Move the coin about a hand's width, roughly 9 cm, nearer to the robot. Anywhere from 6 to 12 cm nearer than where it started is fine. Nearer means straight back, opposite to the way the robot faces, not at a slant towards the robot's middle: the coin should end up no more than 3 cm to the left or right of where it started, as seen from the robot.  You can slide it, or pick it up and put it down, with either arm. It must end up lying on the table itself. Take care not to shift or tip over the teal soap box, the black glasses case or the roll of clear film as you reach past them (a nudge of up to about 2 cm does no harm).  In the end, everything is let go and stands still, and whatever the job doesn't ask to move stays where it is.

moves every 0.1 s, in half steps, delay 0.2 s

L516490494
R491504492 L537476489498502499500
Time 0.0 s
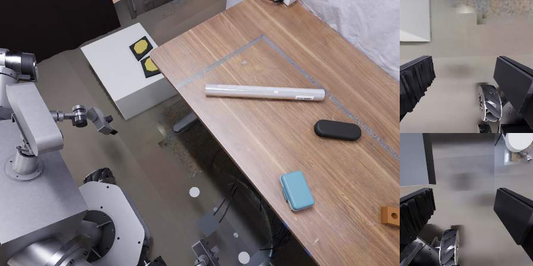C568 R513840238519597513555500416072e447737189 L375843401519597513556500417072e310730359 E500533

R491504492 L559460482498506496500e505506518
R495502497 L573450480498506496500e508508523
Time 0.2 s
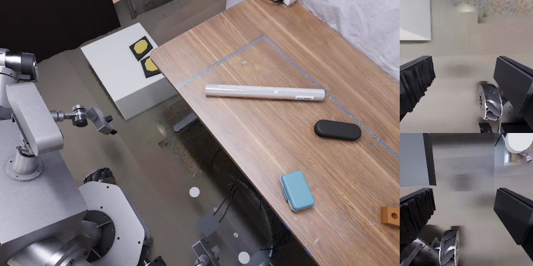C568 R513840238519597513555500416072e447737189 L377841400518598512555500417072e311730360 E500533

R496502495 L580442476499506494500
R495504494 L589436474499506494500
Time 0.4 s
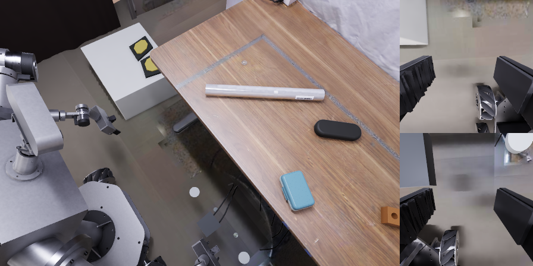C568 R513840238519597513555500416072e447737189 L384836398520597511553499415072e312731361 E500533

R495502497 L588432471499506494500e528516519
L590430472500506493500e528518529
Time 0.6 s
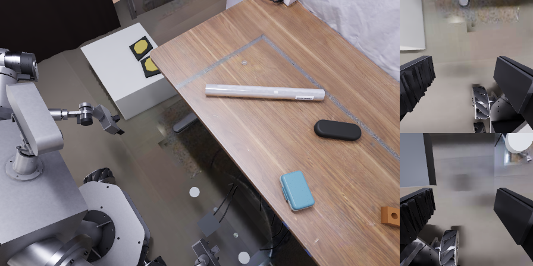C568 R513840238519597513555500416072e447737189 L392830395521597509551497414072e314732362 E500533

L583430472500508493500
L583428472499506492500
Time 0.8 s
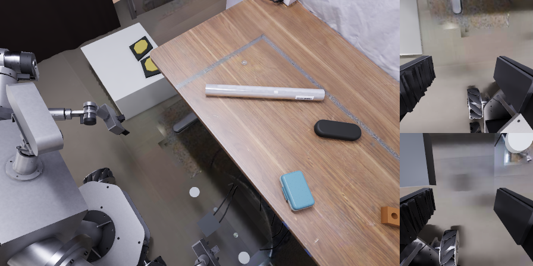C568 R513840238519597513555500416072e447737189 L404821391524597508548496413072e319735364 E500533

L581426471499506492500
L582424470499506492500e552520524
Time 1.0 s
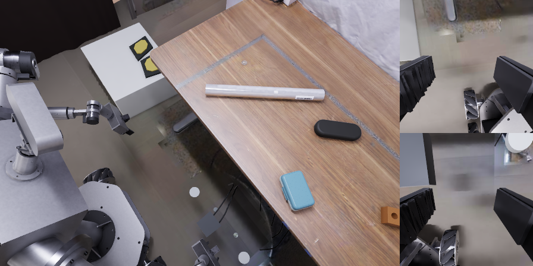C568 R513840238519597513555500416072e447737189 L410815389525596507547495412072e322736365 E500533

L581422468499506492500e556520532
L576422468500508493500
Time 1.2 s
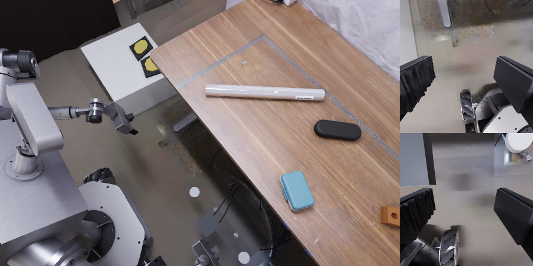C568 R513840238519597513555500416072e447737189 L420805385528596506544493410072e329739367 E500533

L575422469500506493500
L576418468500506490500
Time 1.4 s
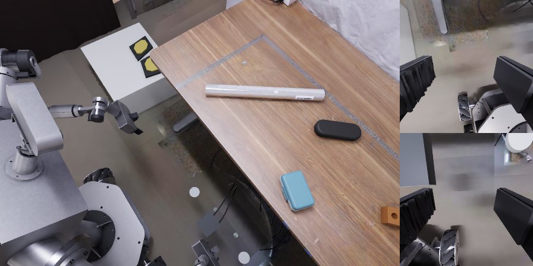C568 R513840238519597513555500416072e447737189 L425800383529595506542493409072e334740368 E500533

L573416468500506490500e571510518
L568416469500506490500e576508524
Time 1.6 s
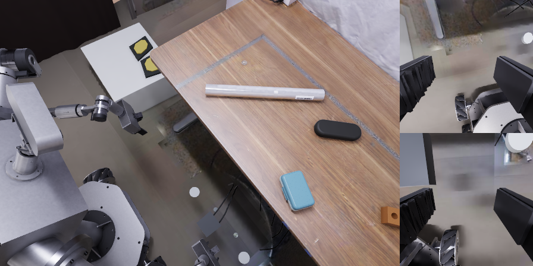C568 R513840238519597513555500416072e447737189 L433792379532595504539491408072e342742369 E500533

L568412472501508488500
L565412470501508488500
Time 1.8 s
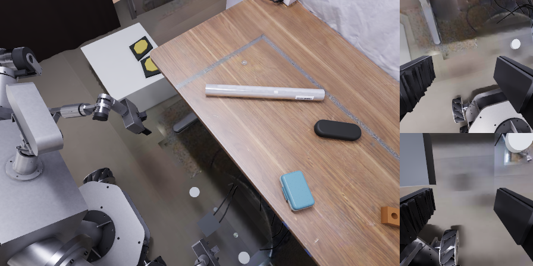C568 R513840238519597513555500416072e447737189 L440783376535594504537490408072e349742370 E500533

L563406469502506487500
L561406469502506487500e586490509
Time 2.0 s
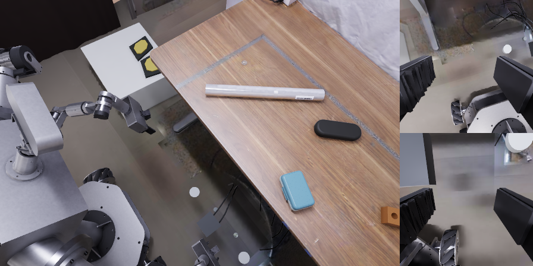C568 R513840238519597513555500416072e447737189 L446774373538592503534489407072e358742370 E500533

L558404470500506486500e587484515
L555402473500506486500
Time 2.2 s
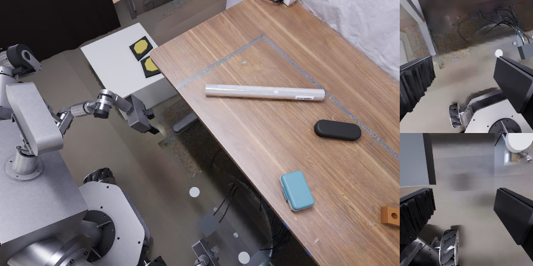C568 R513840238519597513555500416072e447737189 L452764369542591503531488406072e366741370 E500533

L553402473500506486500
L551402472501506484500
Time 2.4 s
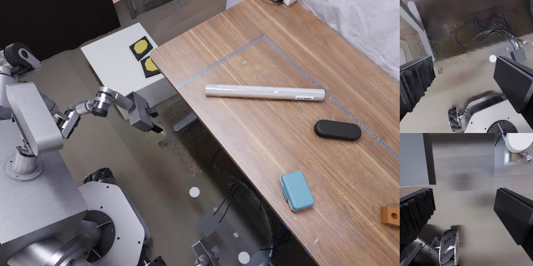C568 R513840238519597513555500416072e447737189 L458755367546589502528488405072e375739371 E500533

L549398476501508484500e582466508
L548396477501508484500e583460517
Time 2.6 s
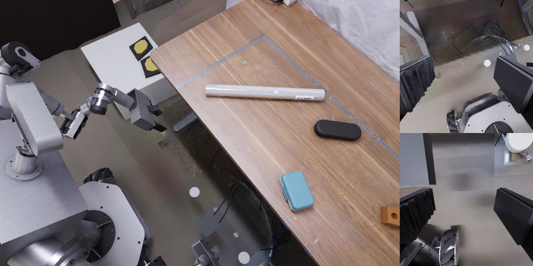C568 R513840238519597513555500416072e447737189 L463745364551586502525487404072e384736370 E500533

L547396489504506481494
L545396492505506482494
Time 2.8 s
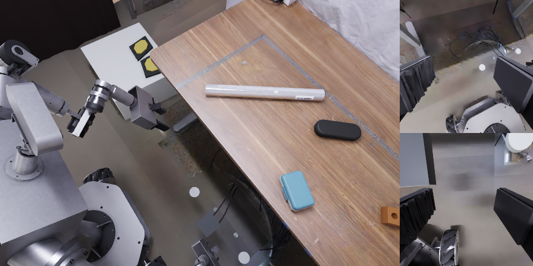C568 R513840238519597513555500416072e447737189 L468734362555583500521486403072e392732371 E500533

L545398509506506485493
L550400523508506486494e574440534
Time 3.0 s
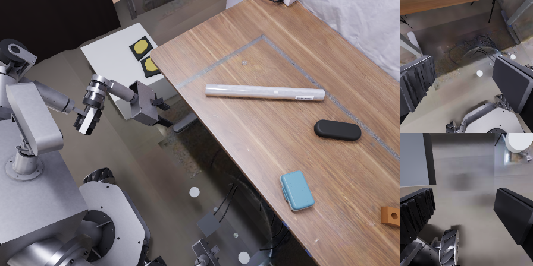C568 R513840238519597513555500416072e447737189 L472723361561580500518487403068e400728371 E500533

L548410543511502488494e565440550
L545416561511500491495
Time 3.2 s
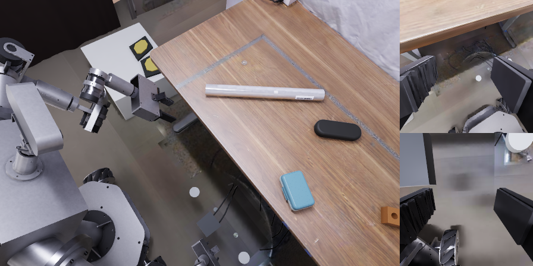C568 R513840238519597513555500416072e447737189 L477713363564577500514489402064e408722374 E500533

L541424570509498494494
L539430576509496497495
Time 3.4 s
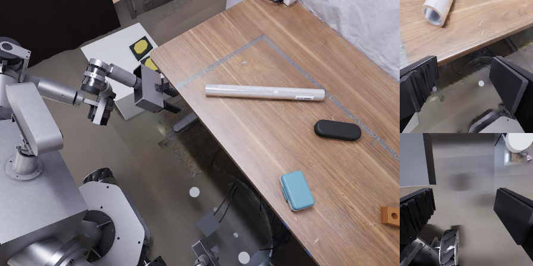C568 R513840238519597513555500416072e447737189 L482705369566575504514493401061e414715379 E500533

L533440574507496500494
L526446572505494503494
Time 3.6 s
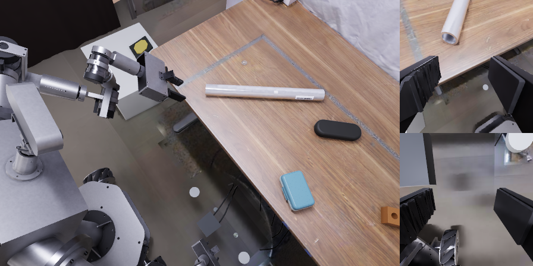C568 R513840238519597513555500416072e447737189 L486698377567574507515496401057e418709384 E500533

L515456555503496502493
L511464540503498502495
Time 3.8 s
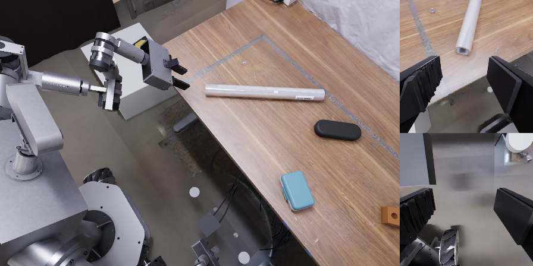C568 R513840238519597513555500416072e447737189 L489693385565575510516499401053e421704388 E500533

L507482522
L502494504
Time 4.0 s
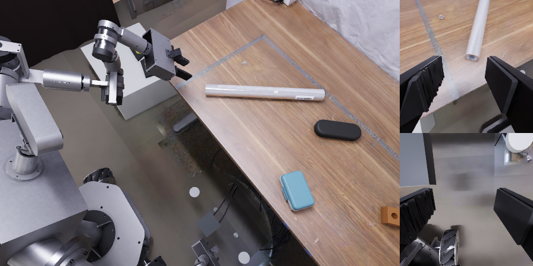C568 R513840238519597513555500416072e447737189 L491689390564576511517500401050e424699391 E500533

hold
hold
